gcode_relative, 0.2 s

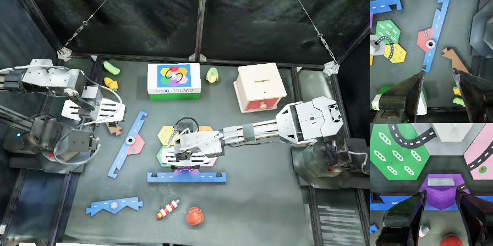R -57 21 40, -1 1 -100, 6 -100 -1, 38. L 1 249 250, 0 0 -100, 3 100 0, 40. Camera -271 19 890, 41 1 -91, 5 -100 1

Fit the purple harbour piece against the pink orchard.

T1 G91 G1 X0.0 Y-0.1 Z-2.0 A0.0 B0.0 C0.0 S0.0
T2 G91 G1 X0.0 Y0.0 Z0.0 A0.0 B0.0 C0.0 S40.2
